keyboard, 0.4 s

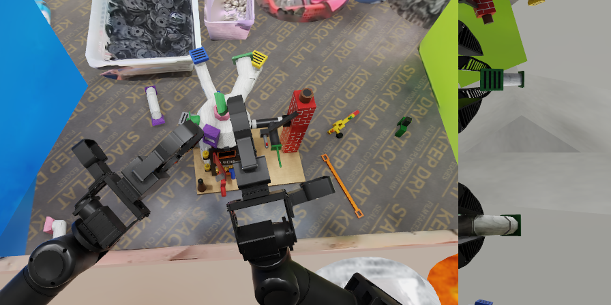R 14 502 325, -22 -37 90, 10 91 40, 26. L -57 529 291, 73 -33 60, -8 -91 -40, 53. Camera 873, 0 91 42, 100 0 0

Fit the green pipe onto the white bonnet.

R> a1 s1 x26 L> d4 r2 w3
